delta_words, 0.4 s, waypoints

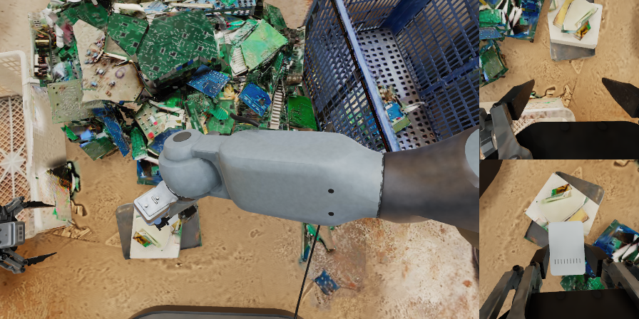R -120 657 1, -25 94 -21, -63 1 78, 52. L -372 612 -44, 42 91 7, 17 -1 -99, 100. Camera 796, 6 98 19, 100 -6 0

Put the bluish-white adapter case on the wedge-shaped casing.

R left 64 down 23 near 51 tipnear 1 close 13 L right 0 tipaway 0 open 1
